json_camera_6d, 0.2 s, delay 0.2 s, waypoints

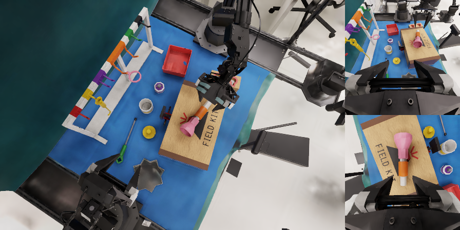R 132 -41 754, -29 56 77, -79 -60 15, 53. L -134 143 597, 41 -61 68, 88 46 -12, 68. Camera 891, 0 -25 -97
{"right": {"position": [0.132, -0.041, 0.754], "rotation": [-0.546, 0.569, -0.615, -0.788, -0.598, 0.146], "gripper": 0.053}, "left": {"position": [-0.134, 0.143, 0.597], "rotation": [0.241, -0.646, -0.724, 0.878, 0.463, -0.122], "gripper": 0.068}}

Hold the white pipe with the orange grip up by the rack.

{"right": {"position": [0.125, -0.030, 0.771], "rotation": [-0.549, 0.568, -0.613, -0.785, -0.601, 0.147], "gripper": 0.054}, "left": {"position": [-0.134, 0.144, 0.597], "rotation": [0.246, -0.652, -0.717, 0.878, 0.463, -0.120], "gripper": 0.068}}
